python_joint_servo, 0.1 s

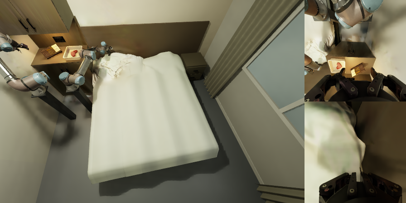R joints -112 -174 -32 -45 87 75, 829 -691 167, 26 -16 -95, 96 -8 28, 9. L joints -59 -35 -113 -96 77 28, 263 131 781, 48 1 -88, -1 100 1, 88. Camera -1200 -976 1695, 49 -15 -86, -22 -97 4
right.servo_j([-1.949, -3.043, -0.565, -0.791, 1.527, 1.300])
right.gripper.move(0.009)
left.servo_j([-1.038, -0.614, -1.981, -1.679, 1.337, 0.483])
left.gripper.move(0.088)

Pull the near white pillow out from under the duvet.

right.servo_j([-1.947, -3.034, -0.573, -0.789, 1.527, 1.301])
right.gripper.move(0.000)
